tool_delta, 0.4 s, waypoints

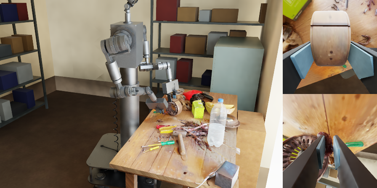R 163 828 1866, 40 79 46, -88 20 43, 14. L 249 744 1914, 15 98 -14, -69 0 -72, 55. Base. Camera 879, 0 34 94, 100 0 0

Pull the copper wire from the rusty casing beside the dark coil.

R537526470497501481486 L500500500500500500459 B500500500
